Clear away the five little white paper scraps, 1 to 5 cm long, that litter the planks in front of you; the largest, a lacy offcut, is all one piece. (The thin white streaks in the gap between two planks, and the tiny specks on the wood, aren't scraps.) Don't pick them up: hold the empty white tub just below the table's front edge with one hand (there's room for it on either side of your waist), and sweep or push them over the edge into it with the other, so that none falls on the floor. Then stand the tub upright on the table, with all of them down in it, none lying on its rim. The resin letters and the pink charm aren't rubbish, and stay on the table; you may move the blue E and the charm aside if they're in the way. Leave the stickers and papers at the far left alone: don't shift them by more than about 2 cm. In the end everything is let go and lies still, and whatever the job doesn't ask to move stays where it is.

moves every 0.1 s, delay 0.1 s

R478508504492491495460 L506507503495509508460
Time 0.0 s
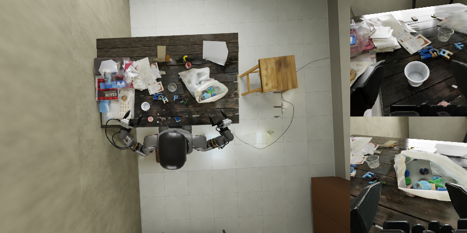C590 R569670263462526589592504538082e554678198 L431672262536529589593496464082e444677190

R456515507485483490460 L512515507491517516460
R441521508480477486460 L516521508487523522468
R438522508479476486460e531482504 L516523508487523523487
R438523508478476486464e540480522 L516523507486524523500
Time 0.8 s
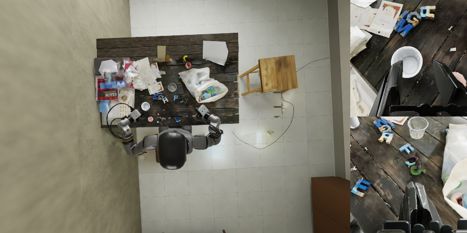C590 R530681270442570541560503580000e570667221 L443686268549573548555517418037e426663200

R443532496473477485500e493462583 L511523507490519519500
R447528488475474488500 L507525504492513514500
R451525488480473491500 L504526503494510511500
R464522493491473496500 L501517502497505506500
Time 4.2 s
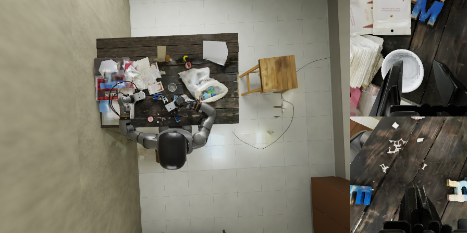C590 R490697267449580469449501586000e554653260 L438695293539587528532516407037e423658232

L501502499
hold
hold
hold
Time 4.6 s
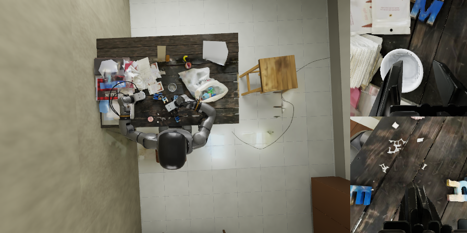C590 R490697267449580469449501586000e554653260 L438696293539588528532515406037e423658232

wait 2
L500508500
L499516500
L498521501
L497521501
L498519500
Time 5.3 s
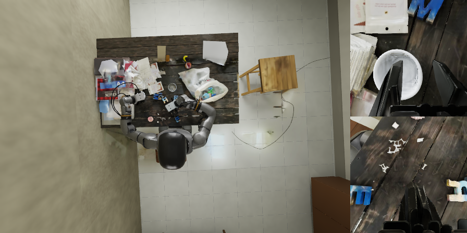C590 R490697267449580469449501586000e554653260 L438701293541587527532515406037e424660232

L498518500
L499511500
L498506500
hold
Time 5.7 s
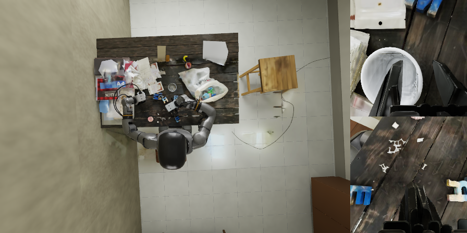C590 R490697267449580469449501586000e554653260 L438706293540587528532515406037e425662232

hold
hold
hold
L500500500500500500464
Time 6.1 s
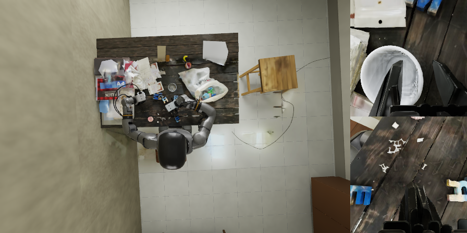C590 R490697267449580469449501586000e554653260 L437707293540587528532515406037e425662232

L500500500500500500464
L501500500500500500478
L500500499500500500494
L500500500500500500494
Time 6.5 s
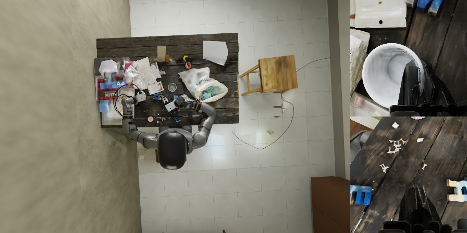C590 R490697267449580469449501586000e554653260 L438707293540587528532516406007e425662232

L500500499500500500494
hold
hold
hold
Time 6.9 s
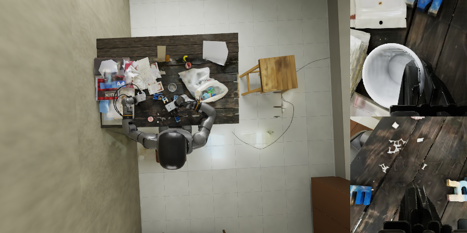C590 R490697267449580469449501586000e554653260 L438707293540587528532516406007e425662232

hold
L500490497
L501480494
L507479481500501499494
L513482471502502499494
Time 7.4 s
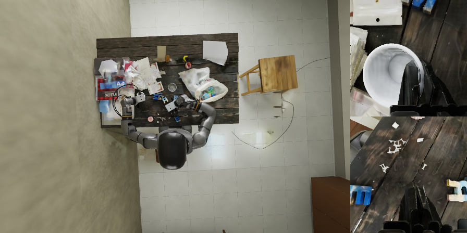C590 R490697267449580469449501586000e554653260 L437704290538589526532514406007e423661229

L518489460503503498494
L521488458505504498494
L522488457505504498494
L521487459506504499494
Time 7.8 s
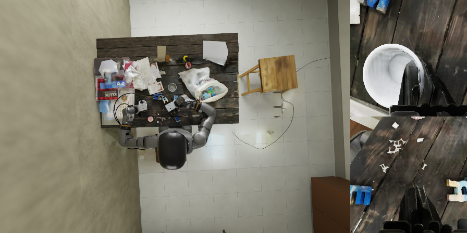C590 R490697267449580469449501586000e554653260 L442704269540589521529510405007e421656211

L519487460507503499494
L517490458507503500494
L515492457507504501494
L515494455505505502494
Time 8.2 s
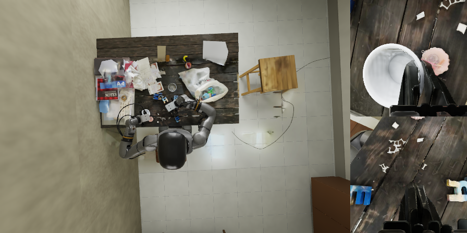C590 R490697267449580469449501586000e554653260 L448702253542588523528512405007e424653195

L516496453504505502494
L517497451503506502494
L517498450503506501494
L518499448503506500494
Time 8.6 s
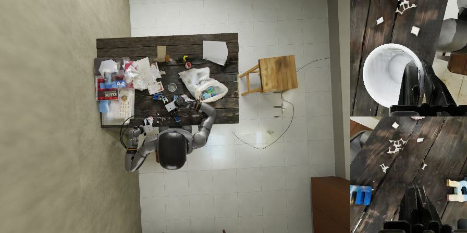C590 R490697267449580469449501586000e554653260 L454701233541588524525515404007e438647177

L519499447502506500494
L520500446501506499494
L516500464500505498494
L511500482500503498494
